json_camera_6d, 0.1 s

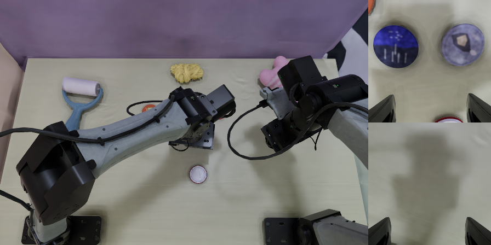R 238 34 637, 1 31 95, 88 -45 14, 67. L 23 47 713, 5 28 96, 99 10 -8, 64. Camera 744, -1 -30 -95
{"right": {"position": [0.238, 0.034, 0.637], "rotation": [-0.467, -0.841, 0.274, 0.884, -0.446, 0.138], "gripper": 0.067}, "left": {"position": [0.023, 0.047, 0.713], "rotation": [0.117, -0.956, 0.268, 0.992, 0.099, -0.080], "gripper": 0.064}}

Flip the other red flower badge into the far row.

{"right": {"position": [0.238, 0.035, 0.637], "rotation": [-0.467, -0.841, 0.274, 0.884, -0.446, 0.138], "gripper": 0.068}, "left": {"position": [0.033, 0.068, 0.687], "rotation": [0.168, -0.957, 0.237, 0.982, 0.143, -0.119], "gripper": 0.066}}
